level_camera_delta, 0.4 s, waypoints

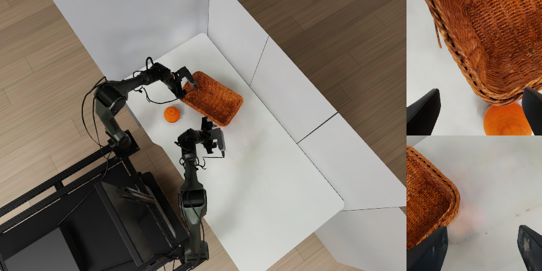R 56 1229 367, 54 78 31, 15 27 -95, 68. L -117 1236 601, 27 96 11, 50 -4 -87, 78. Camera 1376, 0 96 28, 100 0 0

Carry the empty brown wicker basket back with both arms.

R505515550501498492501 L566507607497537495490
